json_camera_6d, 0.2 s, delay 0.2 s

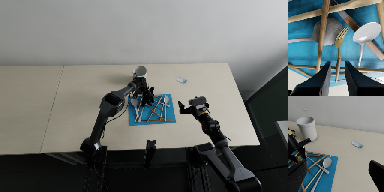R 253 29 919, -24 -53 81, 97 -22 15, 100. L 50 49 1138, 34 63 70, 44 -77 47, 23. Camera 1046, 2 -51 -86
{"right": {"position": [0.253, 0.029, 0.919], "rotation": [-0.096, -0.819, -0.566, 0.966, -0.215, 0.147], "gripper": 0.100}, "left": {"position": [0.050, 0.049, 1.138], "rotation": [-0.832, -0.140, 0.537, 0.435, -0.765, 0.474], "gripper": 0.023}}

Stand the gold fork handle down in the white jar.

{"right": {"position": [0.253, 0.029, 0.919], "rotation": [-0.095, -0.819, -0.566, 0.966, -0.214, 0.147], "gripper": 0.100}, "left": {"position": [0.050, 0.058, 1.157], "rotation": [-0.833, -0.141, 0.535, 0.433, -0.768, 0.473], "gripper": 0.022}}
